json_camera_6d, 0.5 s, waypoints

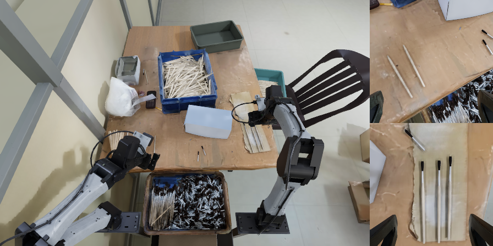R 354 -5 976, -3 26 97, 99 -10 6, 76. L -157 121 846, 32 -13 94, 90 36 -26, 97. Camera 952, -2 -54 -84
{"right": {"position": [0.354, -0.005, 0.976], "rotation": [-0.112, -0.961, 0.251, 0.993, -0.101, 0.057], "gripper": 0.076}, "left": {"position": [-0.157, 0.121, 0.846], "rotation": [0.301, -0.925, -0.232, 0.898, 0.357, -0.258], "gripper": 0.097}}

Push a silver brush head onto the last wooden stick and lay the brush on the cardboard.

{"right": {"position": [0.371, -0.008, 0.911], "rotation": [-0.123, -0.991, 0.047, 0.992, -0.121, 0.046], "gripper": 0.098}, "left": {"position": [-0.161, 0.127, 0.852], "rotation": [0.309, -0.928, -0.208, 0.902, 0.355, -0.245], "gripper": 0.098}}
